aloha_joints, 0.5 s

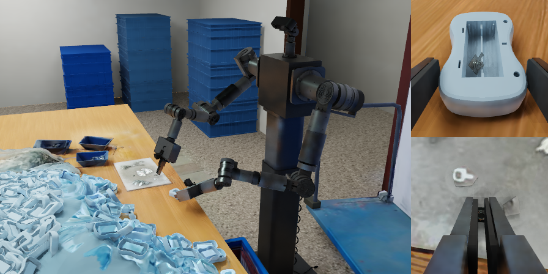R joints 148 -96 -118 -56 17 85 15, 627 -90 35, 42 12 -90, 23 -97 -2, 4. L joints -107 -84 113 -88 -56 59 53, 584 144 21, 33 -80 -51, -92 -38 0, 51. Camera 1038 1672 867, -33 -88 -34, -94 35 0
[-1.863, -1.470, 1.976, -1.530, -0.983, 1.028, 0.916, 0.63, 2.584, -1.674, -2.068, -0.983, 0.292, 1.482, 0.265, 0.04]

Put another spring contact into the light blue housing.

[-1.863, -1.470, 1.976, -1.530, -0.983, 1.028, 0.916, 0.45, 2.657, -1.895, -2.249, -0.751, 0.429, 1.167, 0.067, 0.00]
